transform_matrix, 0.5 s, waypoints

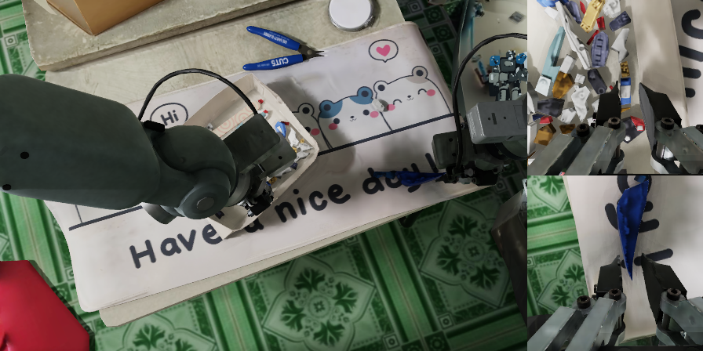R 440 -265 18, 1 29 -96, 99 15 6, 17. L 415 -6 18, 22 -26 -94, -81 -58 -3, 16. Camera 131 -9 980, 30 1 -95, 2 -100 0
right matrix: -0.164 0.986 0.008 0.440 0.943 0.155 0.294 -0.265 0.289 0.056 -0.956 0.018; gripper: 0.017
left matrix: 0.539 -0.812 0.222 0.415 -0.770 -0.582 -0.259 -0.006 0.340 -0.031 -0.940 0.018; gripper: 0.016

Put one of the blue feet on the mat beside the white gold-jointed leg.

right matrix: -0.165 0.986 0.008 0.440 0.943 0.155 0.293 -0.265 0.288 0.056 -0.956 0.018
left matrix: 0.535 -0.815 0.222 0.416 -0.773 -0.578 -0.260 -0.004 0.340 -0.033 -0.940 0.019; gripper: 0.000
